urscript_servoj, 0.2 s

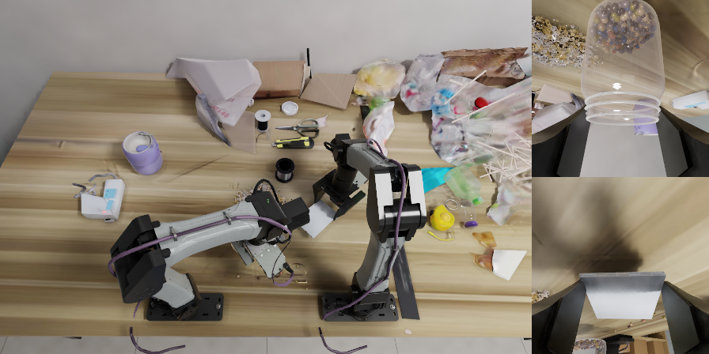R joints 5 109 72 -59 -1 56, 292 -175 38, -9 2 -100, -77 -64 6, 77. L joints -62 83 65 -75 -19 80, 179 82 145, 26 20 -94, -60 80 0, 66. Camera -165 36 926, 54 -2 -84, 0 -100 2
servoj([0.0895, 1.8943, 1.2638, -1.0274, -0.0248, 0.9689]) # right
rq_move(30) # right
servoj([-1.0905, 1.4422, 1.1259, -1.3140, -0.3300, 1.3975]) # left
rq_move(62) # left

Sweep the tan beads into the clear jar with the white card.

servoj([0.1623, 1.7827, 1.1995, -1.0144, -0.0272, 0.9584]) # right
rq_move(78) # right
servoj([-1.2564, 1.3929, 1.1035, -1.3938, -0.3255, 1.2372]) # left
rq_move(108) # left
